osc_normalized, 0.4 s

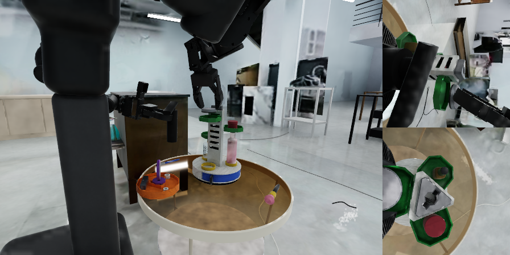R 398 -64 300, 34 23 -91, 56 -83 1, 57. L 312 107 241, 70 -69 -19, -70 -72 0, 48. Camera -2 -698 377, 44 87 -21, 89 -45 1

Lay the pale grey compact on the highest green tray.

[0.000, 0.000, 0.000, 0.000, 0.000, 0.000, 0.12, 0.006, -0.133, -0.065, 0.013, 0.013, -0.039, 0.32]
